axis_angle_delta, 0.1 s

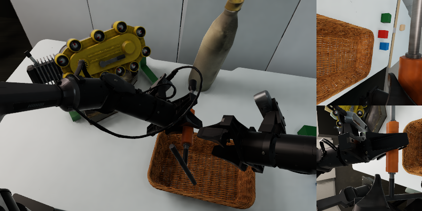R 198 -79 288, 30 76 -58, -6 -59 -80, 62. L 262 -43 238, 14 -82 -55, 9 -54 83, 22. Camera -54 -6 715, 60 9 -79, 18 -98 2

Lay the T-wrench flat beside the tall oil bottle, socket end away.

right position: 1.5 3.2 -2.6; rotation: -0.32 0.33 -0.89 0.5; gripper: 5.2
left gripper: 0.0
